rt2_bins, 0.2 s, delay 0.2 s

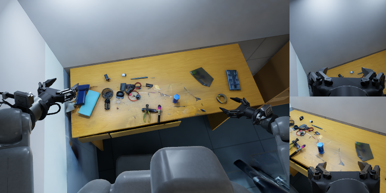R 417 -398 220, 62 45 -64, 61 -79 3, 85. L 412 328 534, 79 -22 -58, -27 -96 -1, 89. Camera 40 56 1222, 40 -3 -92, -5 -100 1

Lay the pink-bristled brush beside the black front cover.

0 128 154 113 115 138 166 39 128 128 128 128 128 128 0
